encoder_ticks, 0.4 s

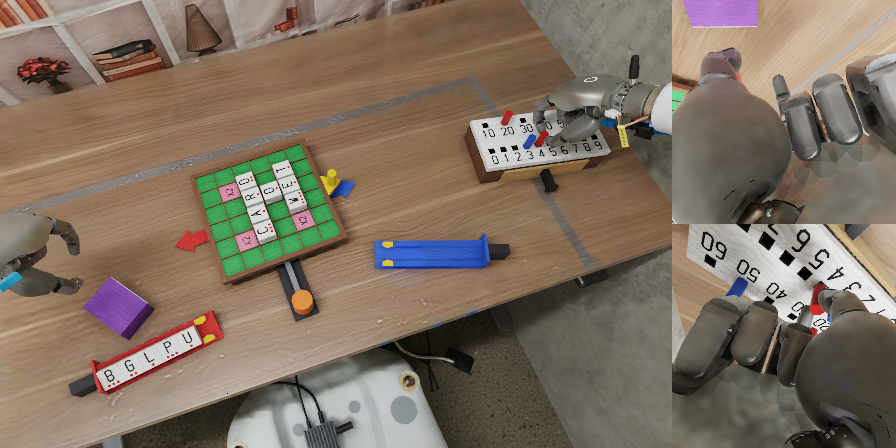R joints -55 -65 4 -67 -29 32 30, 530 -539 85, 0 0 -100, -98 19 0, 11, tips -57 -153 227, -55 -171 227, -30 -138 133, -6 -138 135, 8 -150 123. L joints 55 67 8 -113 26 -3 -32, 530 291 150, 0 0 -100, 100 -1 0, 40, tips -67 140 221, -68 192 223, -35 150 122, -17 156 123, 5 158 114. Camera 173 11 783, 41 -15 -90, -35 -94 0
1420,1311,2092,1285,1722,2416,2390,11,-57,-153,227,-55,-171,227,-30,-138,133,-6,-138,135,8,-150,123,2669,2811,2144,768,2346,2010,1680,40,-67,140,221,-68,192,223,-35,150,122,-17,156,123,5,158,114

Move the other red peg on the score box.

1430,1291,2102,1306,1738,2443,2405,8,-57,-153,227,-55,-171,227,-30,-138,133,-6,-138,135,8,-150,123,2669,2811,2144,768,2346,2010,1680,42,-67,141,221,-68,191,222,-35,150,122,-17,156,123,5,158,114
